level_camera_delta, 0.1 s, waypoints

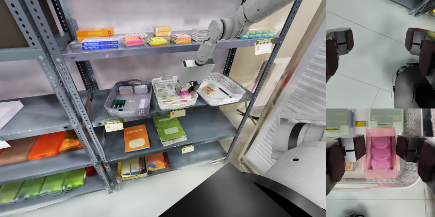R 130 471 776, -11 86 49, 98 2 19, 57. L -612 613 85, -14 96 25, 83 -3 55, 102. Base. Head -33 38. Camera 545, -1 61 79, 100 1 0

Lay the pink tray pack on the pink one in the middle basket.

R500514500500500500499 L500500501500500500500 B500500500 E501500
